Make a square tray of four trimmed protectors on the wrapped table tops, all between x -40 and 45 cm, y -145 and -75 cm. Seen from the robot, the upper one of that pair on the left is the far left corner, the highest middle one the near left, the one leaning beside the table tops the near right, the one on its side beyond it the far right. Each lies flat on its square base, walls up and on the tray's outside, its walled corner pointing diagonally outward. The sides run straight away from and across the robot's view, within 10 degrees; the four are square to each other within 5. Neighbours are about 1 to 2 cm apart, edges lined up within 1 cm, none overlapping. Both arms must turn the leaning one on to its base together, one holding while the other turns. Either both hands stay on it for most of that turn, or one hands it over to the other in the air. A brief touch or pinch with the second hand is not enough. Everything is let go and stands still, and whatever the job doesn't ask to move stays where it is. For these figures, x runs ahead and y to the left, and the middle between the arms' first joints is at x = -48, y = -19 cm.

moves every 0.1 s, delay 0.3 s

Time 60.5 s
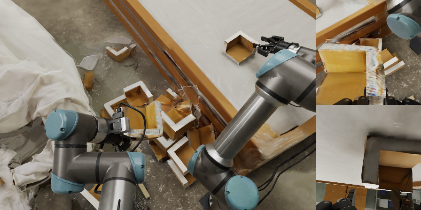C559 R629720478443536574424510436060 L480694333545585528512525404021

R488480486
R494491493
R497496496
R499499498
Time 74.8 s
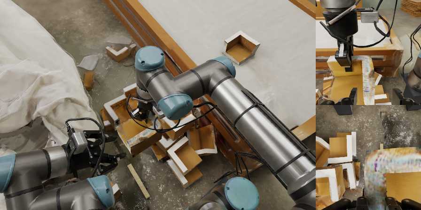C559 R493694349495600497416494447021 L471671312569560541548504412059

L492482482501505506500
L496491491501502503500
L498496496
L499498498
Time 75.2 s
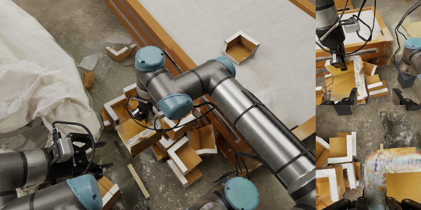C559 R493694349495600497416494447021 L467661303565567536539511409059

hold
hold
hold
hold
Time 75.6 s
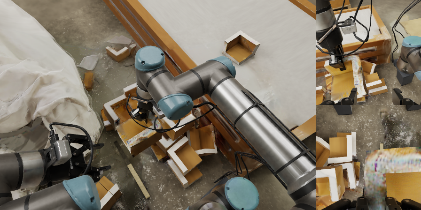C559 R493694349495600497416494447021 L466659301564568536538512408059

hold
R501500505
R504499521
R509497546
R518494578500499500490
R532494610
R552496639501498500490
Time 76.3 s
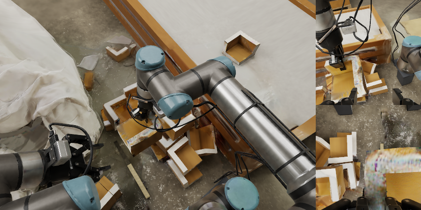C559 R493694350496600497416494447021 L466659301564568536538513408059

R546497615
R567501631501497500490
R554502596
R580507617
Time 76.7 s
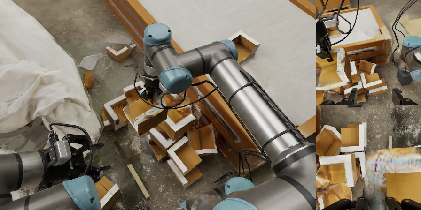C559 R500693373496600497416494446021 L466659301564568536538513408059

R564507588
R597513611500498500490
R578511584
R615519603
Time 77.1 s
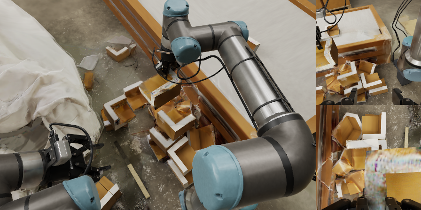C559 R514694401496600497417495444021 L466659301564568536538513408059

R592516578
R630525592500498500490
R603520568
R641530576500497500490
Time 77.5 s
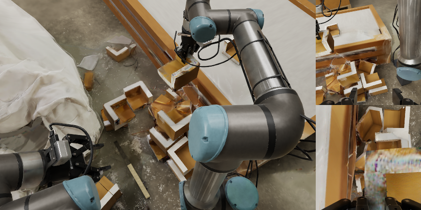C559 R535697424496600497418495443021 L466659301564568536538512408059

R611524556
R646534558
R614527542
R644536540500498500490
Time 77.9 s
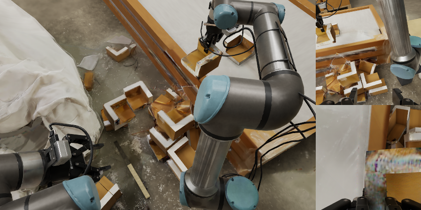C559 R562702443496600497419494442021 L466659301564568536538513408059

R611528528
R636536523
R604528515
R621534510500499500490
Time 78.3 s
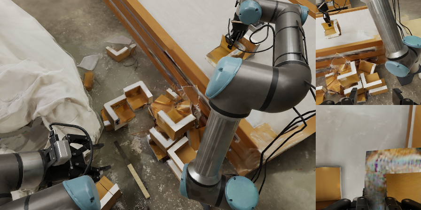C559 R593710455496600496420494441021 L466659301564568536538513408059

R626536504
R600529501
R594528497500499501490
R571521496
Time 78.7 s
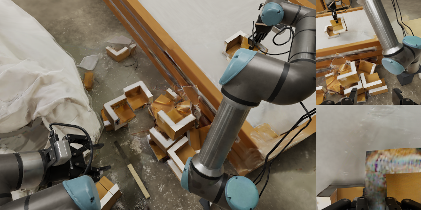C559 R621718460495600496420494440021 L466659301564568536538513408059

R549515497
R531509498
R516505499
R508502500
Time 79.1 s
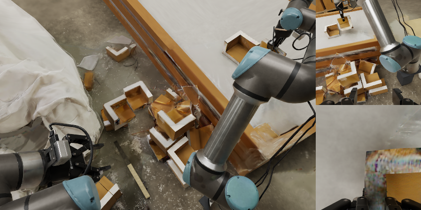C559 R646725459495600496421494439021 L466659301564568536538513408059

R504501500
hold
hold
hold
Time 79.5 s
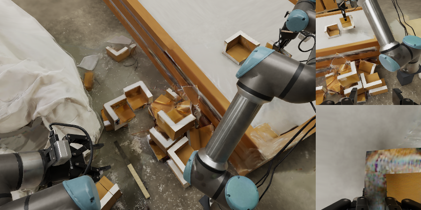C559 R650726459495600496421493439021 L466659301564568536538513408059

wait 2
R497505503
R495510505
R493514507
R491517509
R490520510
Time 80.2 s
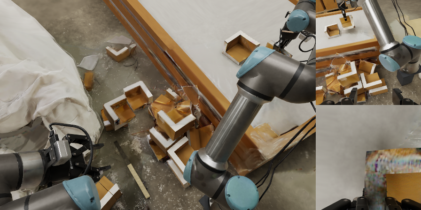C559 R650726459495600496421493439021 L466659301564568536538513408059

R490521510
R491519509
R491520509
R491520509
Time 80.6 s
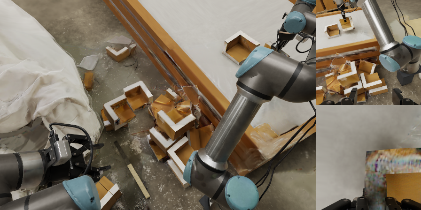C559 R649730461495600496421494439021 L466659301564568536538513408059

R492519508
R494518506
R495516504
R497515502
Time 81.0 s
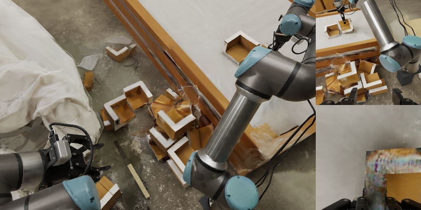C559 R647734463495600496421494439021 L466659301564568536538513408059

R497514501
R498511500500500500514
R498508500
R498505500500500500505
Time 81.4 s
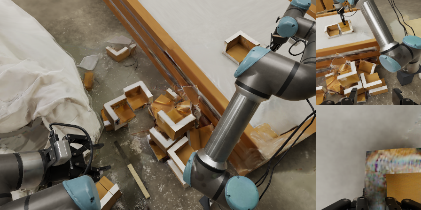C559 R646738465495600496421494439021 L466659301564568536538513408059

R498503500500500500505
R498502500
R498501500500500500494
R499500500500500500510
